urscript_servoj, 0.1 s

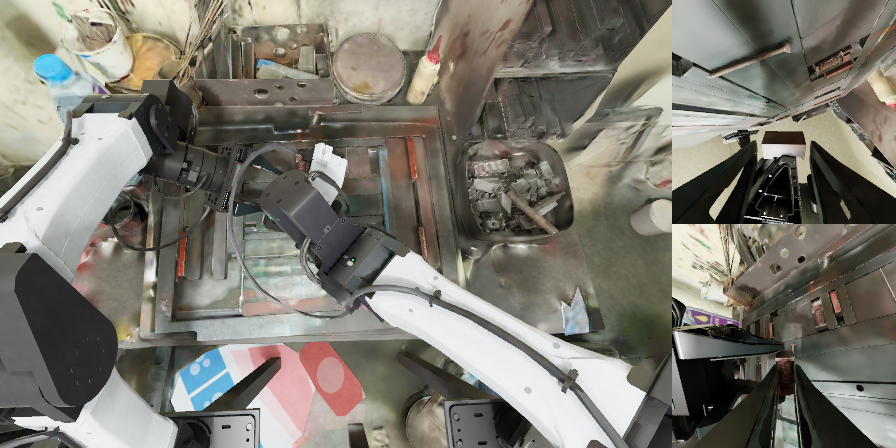R joints 47 110 73 -3 12 59, 382 97 110, 65 40 -64, -8 -81 -58, 19. L joints -1 124 95 -68 53 -59, 388 120 103, -8 -79 -60, 89 -33 31, 56. Camera 194 29 605, 26 -2 -97, -4 -100 1
servoj([0.8139, 1.9223, 1.2659, -0.0585, 0.2079, 1.0359]) # right
rq_move(207) # right
servoj([-0.0151, 2.1594, 1.6664, -1.1918, 0.9188, -1.0347]) # left
rq_move(109) # left

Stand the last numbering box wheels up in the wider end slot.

servoj([0.7950, 1.9354, 1.2968, -0.0998, 0.2001, 1.0054]) # right
rq_move(255) # right
servoj([0.0376, 2.1629, 1.7398, -1.3146, 0.9021, -0.9370]) # left
rq_move(108) # left
